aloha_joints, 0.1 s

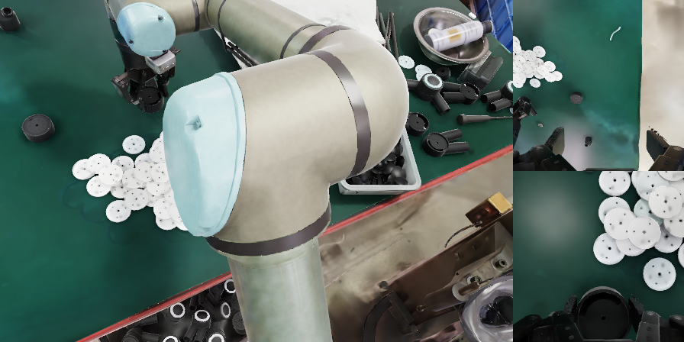R joints 99 -48 73 -108 -94 -20, 677 -34 59, -11 -7 -99, -50 87 0, 58. L joints 72 -128 111 -103 -82 -16, 372 322 447, 51 0 -86, -2 100 -1, 87. Camera 82 7 781, 44 -26 -86, -28 -95 14
[1.258, -2.226, 1.935, -1.802, -1.428, -0.278, 1.00, 1.724, -0.846, 1.278, -1.888, -1.633, -0.353, 0.66]

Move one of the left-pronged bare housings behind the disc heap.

[1.258, -2.226, 1.935, -1.802, -1.428, -0.278, 1.00, 1.725, -0.811, 1.305, -1.947, -1.634, -0.353, 0.51]
